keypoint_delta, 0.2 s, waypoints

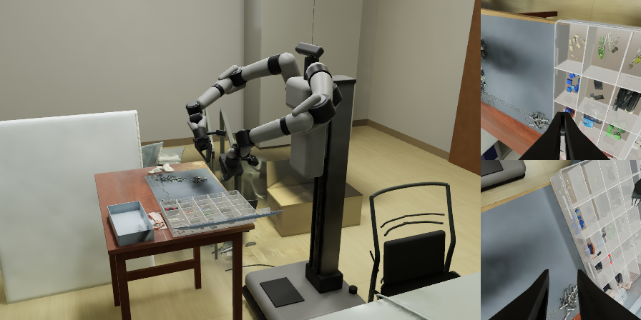R -139 668 1841, 28 82 -50, -7 -50 -86, 24. L -54 692 1689, -24 87 42, 36 48 -80, 3. Camera 823, 0 34 94, 100 0 0

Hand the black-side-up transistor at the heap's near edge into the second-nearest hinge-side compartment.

R498488526499502502500502502 L500491484516512469519522464
